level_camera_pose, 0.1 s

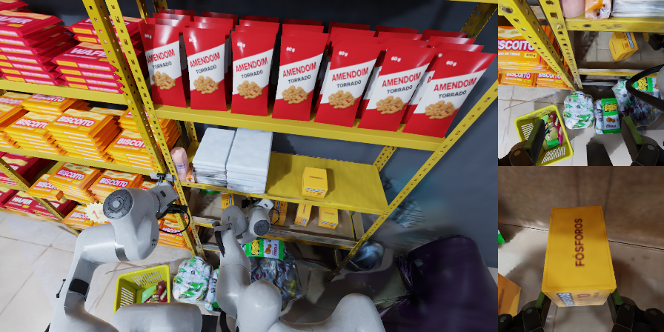R 53 1056 687, -7 60 80, 100 1 8, 67. L -274 743 435, 4 87 49, 100 1 -8, 90. Camera 1146, 2 75 66, 100 -3 0
R513764422493560580600501508067 L432686359504587549600501492090

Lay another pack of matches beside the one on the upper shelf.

R513761412492559580600506506027 L431686359
